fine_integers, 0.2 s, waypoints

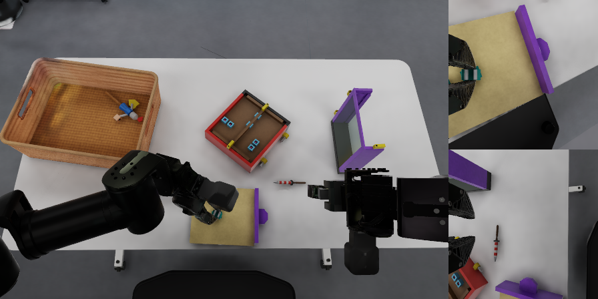R 354 -242 157, 34 1 -94, -4 100 0, 25. L 318 4 31, -14 -37 -92, -93 38 -1, 15. Camera 146 -6 872, 39 -1 -92, 2 -100 2
35398,-24203,15724,-536,27946,70,2488,31823,429,3139,15566,-23204,3315,1543

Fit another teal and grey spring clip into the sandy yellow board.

35378,-24193,15721,-541,27943,81,2506,32155,845,2944,13884,-24173,2867,0
